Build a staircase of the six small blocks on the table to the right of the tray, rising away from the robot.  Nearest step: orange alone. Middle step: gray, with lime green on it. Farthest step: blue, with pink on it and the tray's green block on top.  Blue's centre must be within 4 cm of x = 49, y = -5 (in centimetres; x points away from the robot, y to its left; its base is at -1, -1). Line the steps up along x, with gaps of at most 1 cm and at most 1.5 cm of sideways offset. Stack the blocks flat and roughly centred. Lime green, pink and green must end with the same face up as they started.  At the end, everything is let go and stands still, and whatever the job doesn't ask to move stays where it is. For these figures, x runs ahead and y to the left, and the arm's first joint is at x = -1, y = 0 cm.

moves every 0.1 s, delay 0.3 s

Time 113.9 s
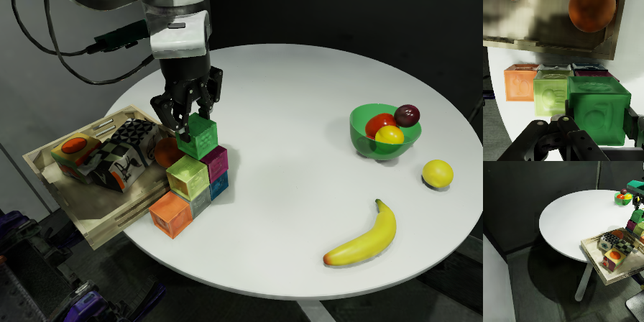C543 R474587358498600501562500578049e402447303

R513502505
R512502505
R511503504
R508503503
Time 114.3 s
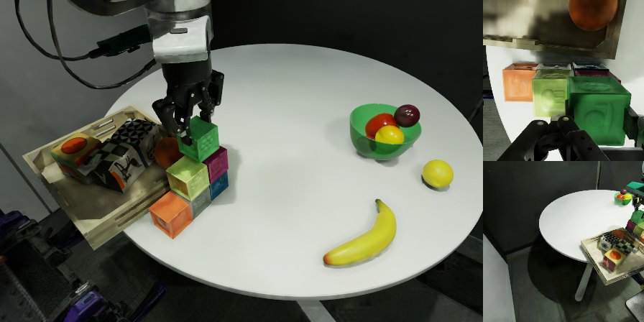C543 R475589358499600501562500578049e402448305

R504502501
hold
hold
R498498500
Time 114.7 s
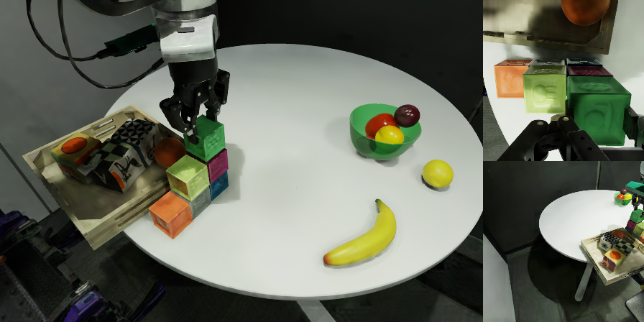C543 R477589359500600500562500578049e403449306

R498498500
R498498500
R498498500
R498498500
R498498500
R498498500
R498498500
R498498500500500500539
R498498500500500500539
R498499499500500501539
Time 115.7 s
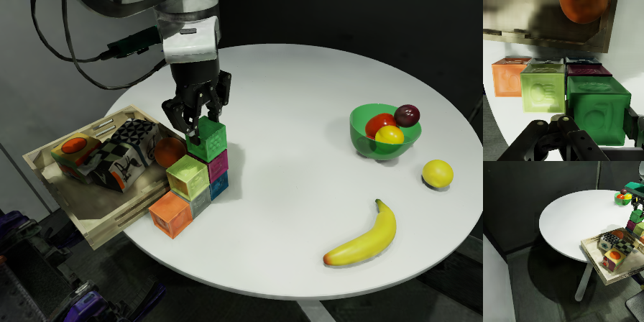C543 R478590359500600500562500578049e403449307

R498500499500500501532
R498501498499500501524
R498501498499500501515
R498501498499500501507
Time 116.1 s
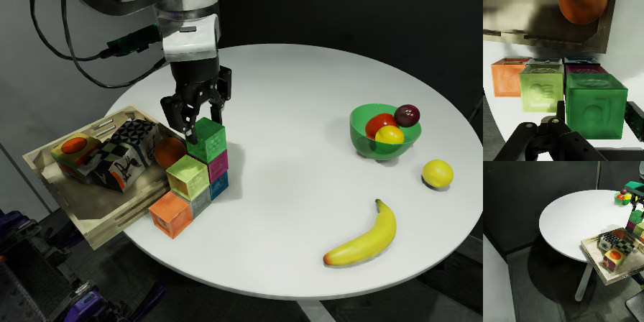C543 R478589360501600500562499578068e403449307

R498501498
R498501498
R498501498
hold
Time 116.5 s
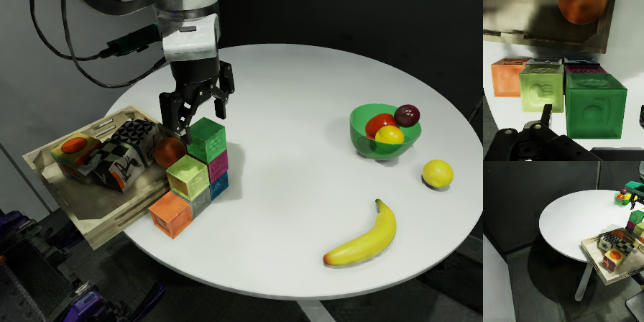C543 R478589360500600501562499578087e403449307

hold
hold
hold
R496491495
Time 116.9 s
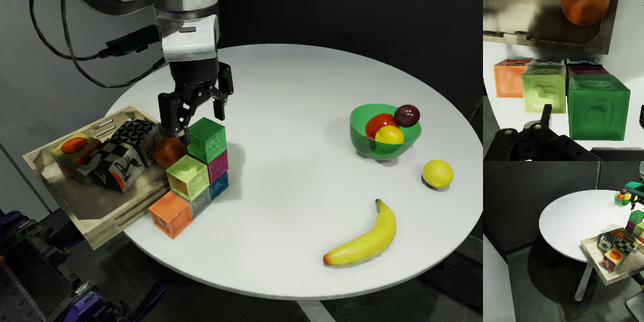C543 R477589359500600500562500578087e403449307

R491482491
R493461492
R494442496
R499440503
R503445507
R504464507
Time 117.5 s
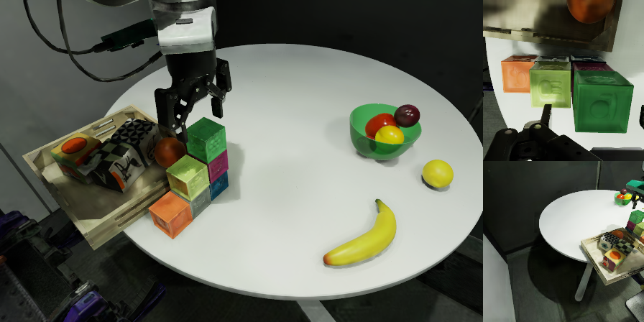C543 R477585358500600498561502579087e402447303

R505481505
R504494503
R503499502
R504500502
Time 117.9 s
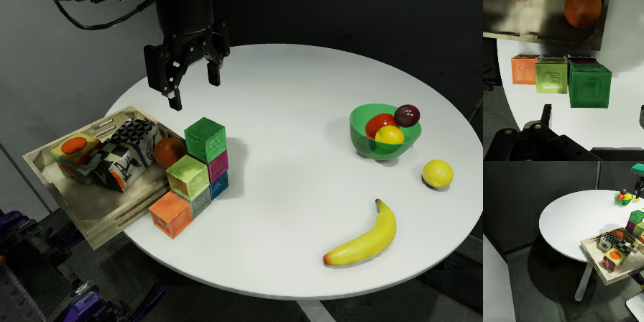C543 R477570359499600501561500579087e400443292

R504500503
R504500503
R504500502
R504501501
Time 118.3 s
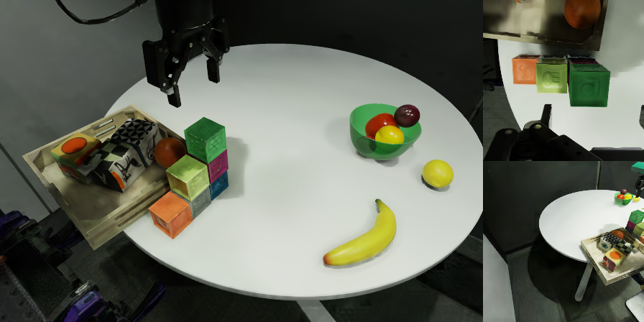C543 R476569359499600501562500579087e400443291

R504501500
R502501500
hold
hold
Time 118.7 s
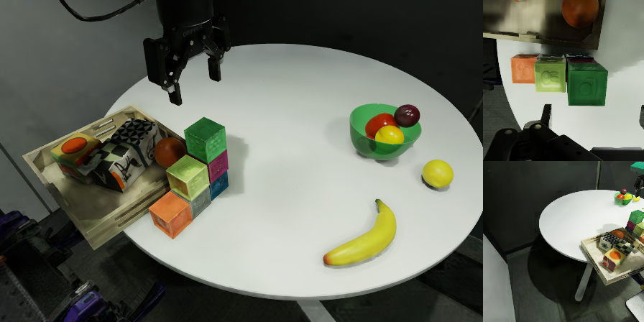C543 R477569359500600500562500578087e400443292

hold
hold
hold
hold
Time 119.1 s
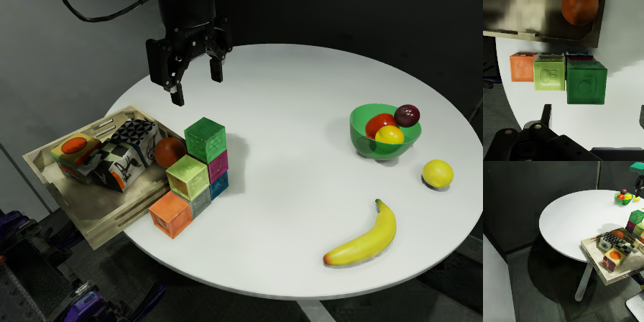C543 R478569359500600499562501578087e400443292

hold
hold
hold
hold
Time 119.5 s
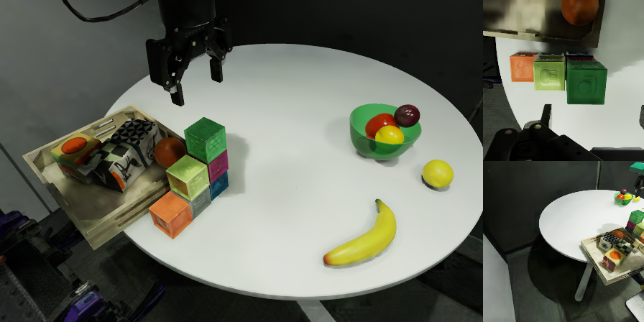C543 R478569359500600499562501578087e400443292

hold
hold
hold
hold
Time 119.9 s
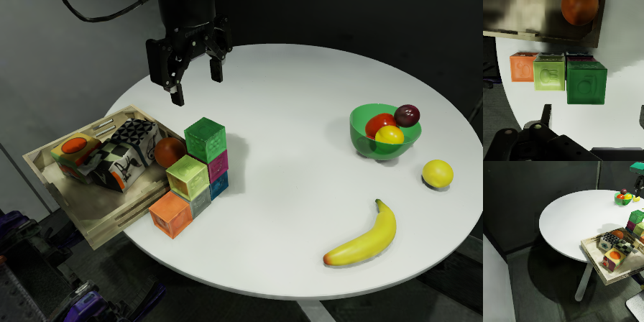C543 R478569359500600499562501578087e400443292

hold
hold
hold
hold
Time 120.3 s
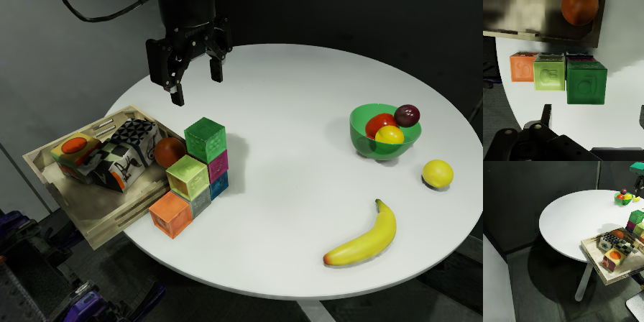C543 R478569359500600499562501578087e400443292

done
